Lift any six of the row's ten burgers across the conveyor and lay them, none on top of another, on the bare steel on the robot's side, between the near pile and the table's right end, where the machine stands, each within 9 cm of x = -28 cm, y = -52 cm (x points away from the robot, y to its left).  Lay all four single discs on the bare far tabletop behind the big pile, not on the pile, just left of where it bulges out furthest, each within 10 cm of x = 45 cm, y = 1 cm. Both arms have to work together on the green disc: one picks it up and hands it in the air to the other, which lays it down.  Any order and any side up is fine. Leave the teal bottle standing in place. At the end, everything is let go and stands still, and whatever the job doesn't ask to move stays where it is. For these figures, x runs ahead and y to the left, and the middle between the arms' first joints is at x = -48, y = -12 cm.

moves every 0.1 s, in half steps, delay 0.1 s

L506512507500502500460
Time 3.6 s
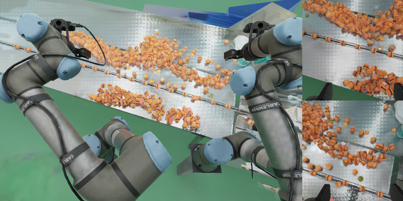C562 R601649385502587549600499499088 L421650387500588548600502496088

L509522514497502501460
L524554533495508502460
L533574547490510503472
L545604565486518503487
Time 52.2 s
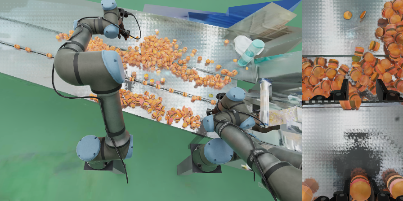C562 R604750349500600500595500469033 L457707482509595529595500469044

R500502500500500500509
hold
hold
R501486498
R501472498
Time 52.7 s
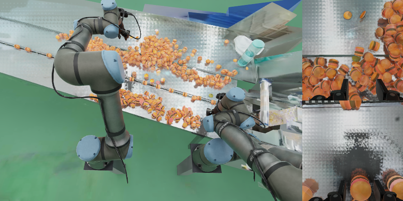C562 R604750349500600500595500468044 L457707482509595529595500469044

R496432505
R490406509
R454410546500496500500
R421438576
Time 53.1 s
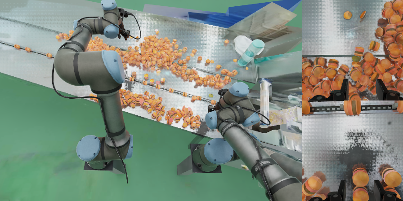C562 R602737351500600500595500469044 L457707482509595529595500469044

R393474604500492500500
R390488605500492500500
R389500609500490500500
R389500607500492500500
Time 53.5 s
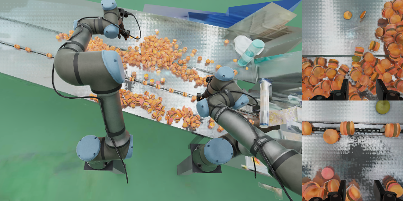C562 R584732368500600500596500473044 L457707482509595529595500469044

R387500606500492500500
R387500606500490500500
R387500608500490500500
R389500609500490500500
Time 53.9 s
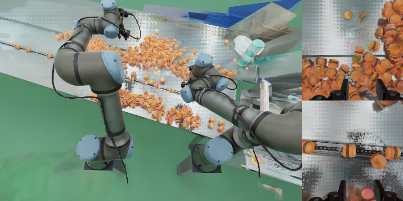C562 R564732388500600500598500479044 L457707482509595529595500469044

R389500607500492500500
R389500607500492500500
R388502604500492500500
R387504606500492500500
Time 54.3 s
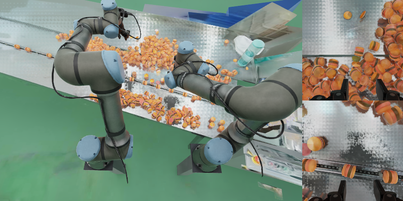C562 R544732408500600500599500484044 L457707482509595529595500469044

R407522588500494500500
R425540571
R462546537
R481542516
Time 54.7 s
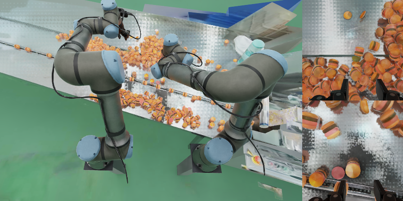C562 R528736423500600500599500487044 L457707482509595529595500469044

R500524500
R501512498
hold
hold
